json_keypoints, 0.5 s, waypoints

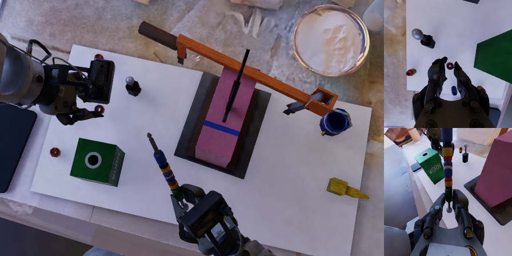R 249 61 72, 38 87 -31, 87 -45 -19, 17. L 346 264 47, 15 -53 -83, -96 -27 0, 15. Camera 222 25 864, 18 7 -98, 36 -93 0
{"right": {"points": [203.0, -43.8, 109.0, 232.8, 69.1, 75.8, 264.9, 52.6, 69.0]}, "left": {"points": [328.0, 327.8, 147.1, 328.6, 259.0, 47.2, 362.4, 268.3, 47.2]}}

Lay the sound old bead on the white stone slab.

{"right": {"points": [203.0, -43.8, 109.1, 240.1, 65.4, 74.3, 257.6, 56.4, 70.5]}, "left": {"points": [326.8, 327.4, 137.9, 318.2, 255.3, 38.6, 370.4, 269.7, 38.4]}}
